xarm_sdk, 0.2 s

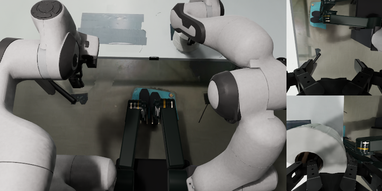R 624 -161 127, 0 0 -100, -100 1 0, 47. L 330 259 317, 2 1 -100, -100 -2 -2, 85. Camera -42 30 1063, 37 2 -93, 3 -100 -1
right.set_servo_cartesian([624.3, -161.4, 126.9, 179.9, 0.2, -90.4])
right.set_gripper_position(472)
left.set_servo_cartesian([330.2, 258.7, 316.8, -178.8, 0.3, -88.9])
left.set_gripper_position(849)

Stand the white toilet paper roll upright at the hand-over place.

right.set_servo_cartesian([650.0, -139.7, 130.2, 179.9, 0.1, -90.4])
right.set_gripper_position(76)
